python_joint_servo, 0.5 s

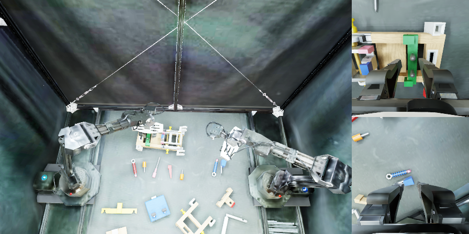R joints -31 -22 33 1 66 1, 138 -222 184, 11 17 -98, 86 -51 1, 22. L joints 37 19 10 0 61 -49, 241 139 58, -1 0 -100, 9 100 0, 31. Camera -215 28 1236, 44 -2 -90, 1 -100 3
right.servo_j([-0.535, -0.377, 0.574, 0.011, 1.150, 0.009])
right.gripper.move(0.022)
left.servo_j([0.653, 0.339, 0.179, 0.000, 1.058, -0.846])
left.gripper.move(0.031)

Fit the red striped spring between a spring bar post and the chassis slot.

left.servo_j([0.649, 0.296, 0.160, 0.009, 1.121, -0.866])
left.gripper.move(0.032)
